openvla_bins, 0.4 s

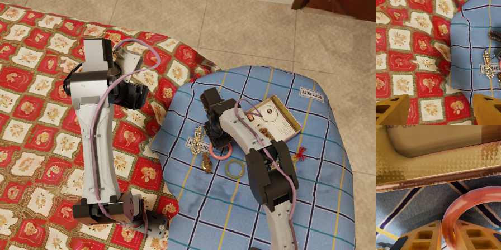R 97 52 1121, -2 37 93, 43 84 -33, 12. L -153 -88 848, 17 -7 98, 94 31 -14, 58. Camera 1070, 0 -39 -92

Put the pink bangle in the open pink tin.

130 115 97 129 128 128 22 128 128 128 128 128 128 156
